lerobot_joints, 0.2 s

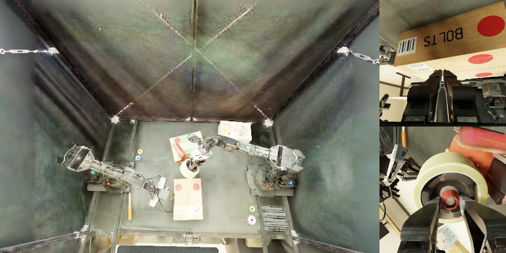R joints -20 3 7 40 62 24, 33 -8 232, -41 51 -76, 39 -66 -65, 23. L joints -19 -14 51 -8 7 8, -122 110 123, -24 -67 -71, 94 -33 0, 0. Camera -175 8 1137, 44 0 -90, 2 -100 1
{"right_j1.pos": -20.2, "right_j2.pos": 2.5, "right_j3.pos": 7.0, "right_j4.pos": 39.5, "right_j5.pos": 61.8, "right_j6.pos": 24.2, "right_grip.pos": 43, "left_j1.pos": -18.6, "left_j2.pos": -13.9, "left_j3.pos": 50.8, "left_j4.pos": -7.8, "left_j5.pos": 7.0, "left_j6.pos": 8.2, "left_grip.pos": 0}

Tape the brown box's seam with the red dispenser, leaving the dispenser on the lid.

{"right_j1.pos": -13.0, "right_j2.pos": -7.3, "right_j3.pos": 18.9, "right_j4.pos": 41.0, "right_j5.pos": 42.6, "right_j6.pos": 25.2, "right_grip.pos": 0, "left_j1.pos": -18.6, "left_j2.pos": -13.9, "left_j3.pos": 50.8, "left_j4.pos": -7.8, "left_j5.pos": 7.0, "left_j6.pos": 8.2, "left_grip.pos": 0}
